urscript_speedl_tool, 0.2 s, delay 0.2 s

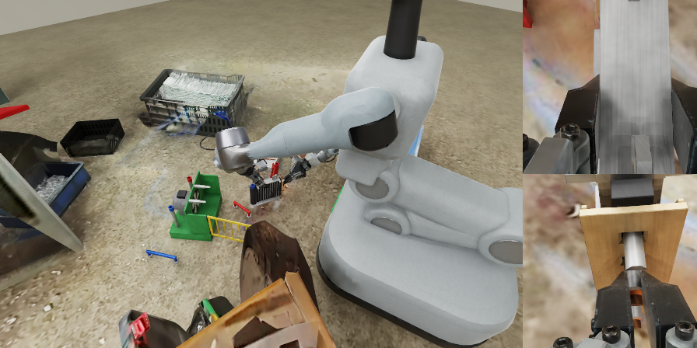R 106 1009 935, -75 59 -30, -37 0 93, 8. L 17 982 899, 52 82 22, 38 0 -93, 29. Camera 1090, 0 71 70, 100 0 0

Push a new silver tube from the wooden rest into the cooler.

speedl(in_tool([-0.014, 0.000, -0.033, 0.01, 0.02, 0.00]), a=5) # right
rq_move(206) # right
speedl(in_tool([0.000, 0.000, 0.000, 0.00, 0.00, 0.00]), a=5) # left
rq_move(255) # left
